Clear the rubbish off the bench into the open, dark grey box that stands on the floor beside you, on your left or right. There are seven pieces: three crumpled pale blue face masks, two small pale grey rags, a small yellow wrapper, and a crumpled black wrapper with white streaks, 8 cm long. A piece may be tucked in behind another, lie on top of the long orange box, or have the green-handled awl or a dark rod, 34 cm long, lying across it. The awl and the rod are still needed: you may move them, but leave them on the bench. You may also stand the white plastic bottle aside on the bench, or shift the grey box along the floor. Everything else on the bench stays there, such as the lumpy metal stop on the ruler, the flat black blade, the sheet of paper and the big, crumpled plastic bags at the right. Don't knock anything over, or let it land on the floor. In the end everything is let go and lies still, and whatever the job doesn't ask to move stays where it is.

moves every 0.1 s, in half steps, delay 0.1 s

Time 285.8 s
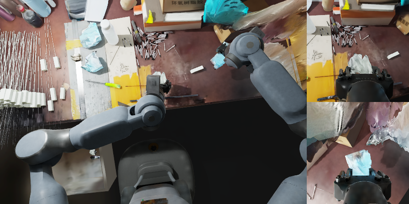C585 R582712324508596526573512433044e623631228 L512710295512585551599489496059e416650222

hold
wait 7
R463492486502490501505 L464492484501504496505
R424484473502480504500 L429482467505510491500
R388488461502472504500 L394484457504512488500
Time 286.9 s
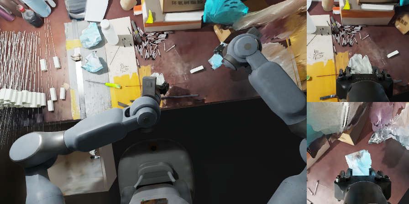C585 R574710322505596527577514438044e623631229 L504709293516584552599485493059e407648215

R372496453502468504500 L387488447503516487500
R358500447503464505500 L376492448504514488500
R364502446503466505500 L381492447504514488500
R366504448502468507500 L387494449503512490500
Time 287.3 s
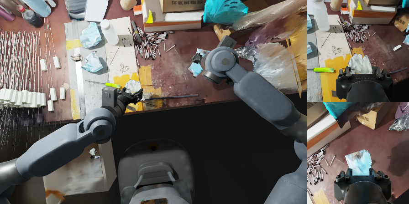C585 R547709312495595529589518458044e619633232 L480707282531580551595476481059e383638191

R367506449502468507500 L391494455503510492500
R388528455502470504500 L393496454501510493500
R403550459502474501500 L392498456501508493500
R438570469498486499500 L390498462499508494500
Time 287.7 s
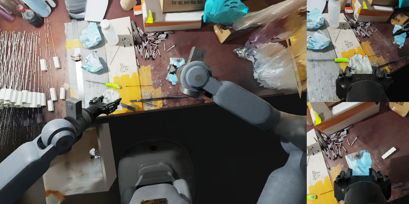C585 R522713304485594530595522478044e612638236 L458705272540577550591470473059e372624167

R457578477497492500500 L388500461498508496500
R483576489 L384500463497506498500
R489568491498502499500 L383502459495508496500
R497538495498504499540 L383504449492510497500
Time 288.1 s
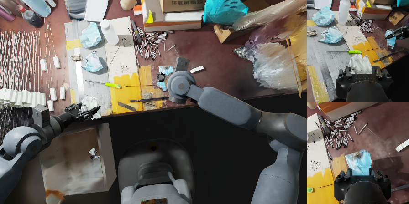C585 R515726301484594529596522481044e607643237 L437704263548575545587465466059e370613151

R502514494498502499540 L379508440490508500500
R504500501500500500540 L389512421487510500500
R504500501500500500531e502486507 L397518404482512501500
R510450487500500500519e516470505 L417526389477514500500
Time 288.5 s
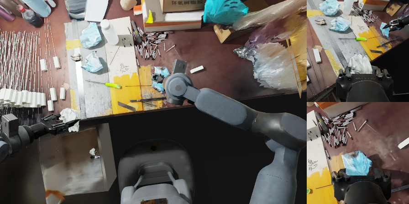C585 R514728300484595528596522480094e607643237 L415705245553579532583460461059e371606141

R517404475500500497509 L433528381474514500500
R506394487 L456532371473514502500
R499410494 L476534369473514502500e507460488
R518450494514490508500 L492538364473514505500e507456495
